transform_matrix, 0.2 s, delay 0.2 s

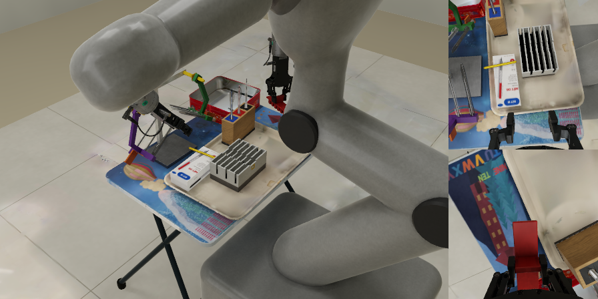R 264 -241 117, -12 12 -99, 33 94 7, 30. L 244 206 242, 0 -61 -79, -100 -1 0, 43. Camera -432 811 860, 53 -60 -61, -75 -66 0
right matrix: -0.935 0.332 -0.123 0.264 0.318 0.940 0.119 -0.241 0.155 0.072 -0.985 0.117; gripper: 0.030
left matrix: 0.010 -1.000 0.002 0.244 -0.790 -0.009 -0.613 0.206 0.613 0.004 -0.790 0.242; gripper: 0.043

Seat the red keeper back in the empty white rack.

right matrix: -0.987 -0.058 -0.147 0.220 -0.078 0.988 0.131 -0.138 0.138 0.141 -0.980 0.135; gripper: 0.000
left gripper: 0.044
